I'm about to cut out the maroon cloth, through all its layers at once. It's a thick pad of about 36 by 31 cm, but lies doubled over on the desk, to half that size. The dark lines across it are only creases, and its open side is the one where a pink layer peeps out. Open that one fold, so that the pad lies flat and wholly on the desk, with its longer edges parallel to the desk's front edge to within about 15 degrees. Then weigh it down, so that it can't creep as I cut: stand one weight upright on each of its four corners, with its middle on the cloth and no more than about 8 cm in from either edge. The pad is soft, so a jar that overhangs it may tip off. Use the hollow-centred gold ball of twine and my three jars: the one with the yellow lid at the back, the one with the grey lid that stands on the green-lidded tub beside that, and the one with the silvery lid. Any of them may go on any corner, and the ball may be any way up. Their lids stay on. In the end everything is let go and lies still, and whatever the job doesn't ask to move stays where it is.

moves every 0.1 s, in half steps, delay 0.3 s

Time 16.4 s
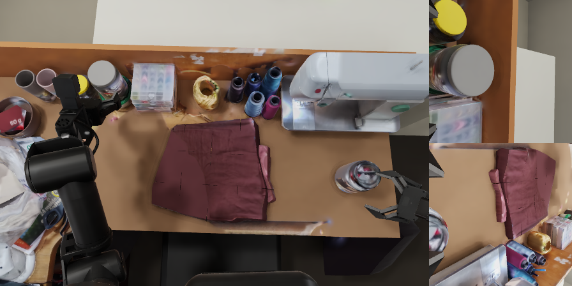C577 R607705266437564544545484588091e637601207 L415701336502561579600500498107e431685219

R490546527496514504500e504536506
R482526531
R497504518 Le486496497
R503498510 Le486496497
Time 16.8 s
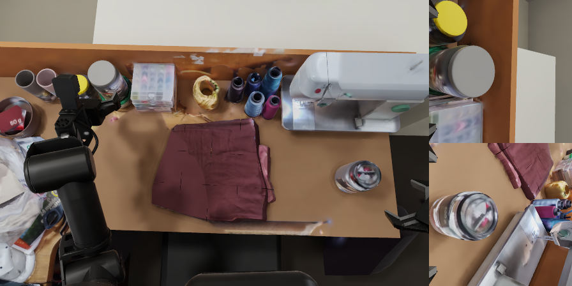C577 R617713266446565554571500570106e637602207 L415701336502561579600500498107e431685219

R501498510
R501498510
R501498510
R501498508
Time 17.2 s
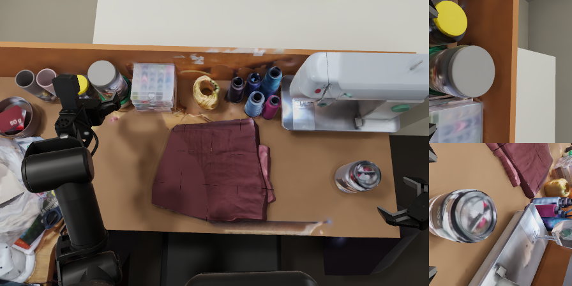C577 R616714267446564554571500570106e638605207 L415701336502562579600500498107e429684219

R500498506
R500498504
hold
hold
